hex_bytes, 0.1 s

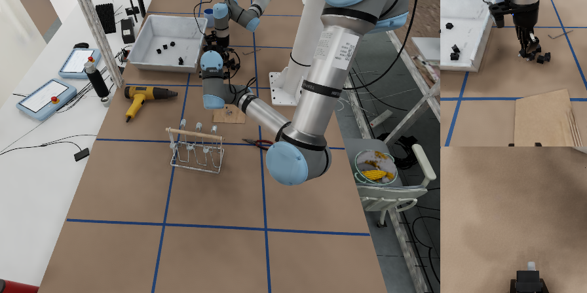R 26 959 1283, 8 100 -6, -30 8 95, 27. L -22 778 925, 3 77 64, 100 0 -4, 24. Camera 1000, 0 82 57, 100 0 0

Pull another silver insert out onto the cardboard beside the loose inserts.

8A07827A880A864851FED800800800800800800BC2
